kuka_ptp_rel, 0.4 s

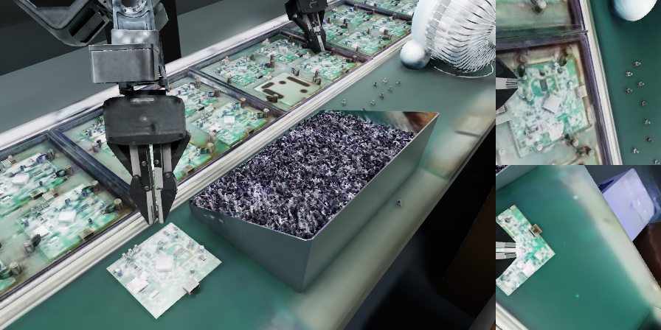R joints -57 -62 93 -78 -127 3 -45, 491 -495 83, 39 -34 -85, -65 -76 1, 5. L joints 23 22 -22 -120 28 51 23, 292 126 13, 56 -16 -81, -26 -96 1, 0. Camera 771 -659 404, -51 57 -64, 74 67 1

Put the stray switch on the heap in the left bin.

R: PTP_REL {A1 -0.12, A2 4.94, A3 -0.68, A4 -1.96, A5 -0.21, A6 -3.54, A7 -5.92}
R: GRIP(0.0)
L: PTP_REL {A1 -0.10, A2 -0.03, A3 0.01, A4 0.06, A5 0.02, A6 0.05, A7 -0.02}
